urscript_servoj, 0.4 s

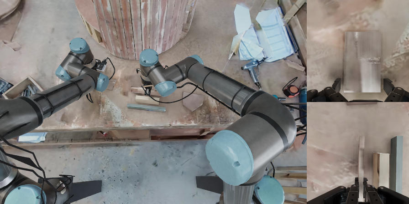R joints 119 -58 90 -122 -90 -51, 507 -12 61, 0 1 -100, -99 16 0, 10. L joints 63 -59 100 -131 -90 -97, 610 286 11, 0 0 -100, -94 35 0, 88. Camera 78 0 985, 36 -3 -93, -4 -100 2
servoj([2.0839, -1.0207, 1.5792, -2.1356, -1.5701, -0.8926]) # right
rq_move(226) # right
servoj([1.0922, -1.0239, 1.7435, -2.2939, -1.5665, -1.6915]) # left
rq_move(0) # left

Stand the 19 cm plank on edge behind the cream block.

servoj([2.0833, -1.0096, 1.5839, -2.1490, -1.5688, -0.8913]) # right
rq_move(254) # right
servoj([1.0929, -1.0167, 1.7493, -2.3063, -1.5672, -1.6907]) # left
